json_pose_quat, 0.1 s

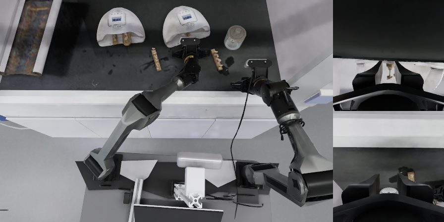R 332 -249 97, 53 4 -85, -6 100 1, 29. L 553 -36 15, 90 1 -44, -3 100 -4, 23. Camera -44 40 852, 31 2 -95, 5 -100 0
{"right": {"position": [0.332, -0.249, 0.097], "rotation": [0.276, -0.027, 0.961, 0.011], "gripper": 0.029}, "left": {"position": [0.553, -0.036, 0.015], "rotation": [0.527, -0.023, 0.850, -0.011], "gripper": 0.023}}

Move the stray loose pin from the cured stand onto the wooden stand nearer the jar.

{"right": {"position": [0.332, -0.249, 0.098]}, "left": {"position": [0.559, -0.033, 0.044], "rotation": [0.560, -0.008, 0.829, 0.003], "gripper": 0.024}}
